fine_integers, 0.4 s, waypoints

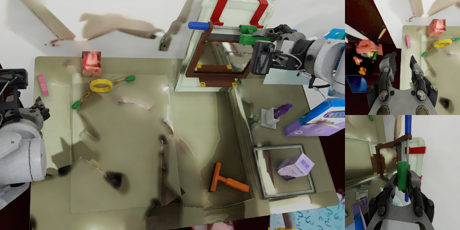R 564 -200 326, 66 42 -63, 69 0 72, 23. L 477 343 135, 76 7 -65, 9 -100 0, 34. Camera 157 193 866, 35 -26 -90, -10 -97 24
56390,-19996,32557,16658,20148,11884,2338,47727,34277,13536,-28123,-1249,-13000,3354

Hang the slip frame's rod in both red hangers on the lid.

57545,-19790,32872,16485,20005,12122,0,47726,34293,13529,-28124,-1250,-12998,3256
